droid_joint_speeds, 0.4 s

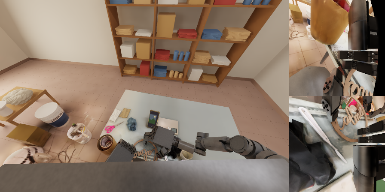R joints 139 -84 -63 34 -91 -69 16, 239 -71 20, -16 12 -98, -93 -35 11, 90, tips -107 -30 155, -156 -123 150, -136 -146 144, -51 -80 43, -34 -101 43. L joints -90 -98 13 38 102 -78 76, 210 139 8, 33 30 -90, 93 8 36, 13, tips -108 64 135, -105 82 127, -75 91 130, -47 84 41, -28 103 41. Torso joints 28. Base. Camera 35 -1 808, 68 0 -74, -2 -100 -1

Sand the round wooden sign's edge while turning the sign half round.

[0.00, 0.00, -0.02, -0.06, -0.01, -0.02, 0.07, 0.45, 0.000, 0.000, 0.000, 0.000, 0.000, 0.000, -0.001, -0.001, -0.002, 0.000, 0.000, 0.000, 0.000, 0.000, 0.000, 0.00, -0.01, -0.01, 0.02, -0.02, 0.04, 0.05, 0.94, 0.000, 0.000, 0.000, 0.000, 0.000, 0.000, 0.000, 0.000, 0.000, 0.000, 0.000, 0.000, 0.000, 0.000, 0.000, 0.000, 0.000, 0.000, 0.000]
